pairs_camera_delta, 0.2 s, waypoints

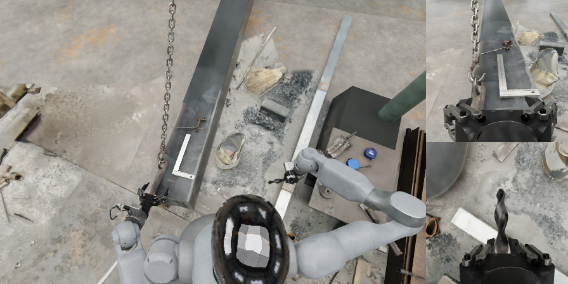R 383 198 1270, -5 42 91, -14 -90 41, 25. L -261 210 1162, 23 -48 85, 96 25 -12, 97. Camera 1546, -2 -41 -91

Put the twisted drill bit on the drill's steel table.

R: position x=+36 y=-6 z=-1 rotation rx=+0.5 ry=+1.7 rz=+3.6 grip=-25
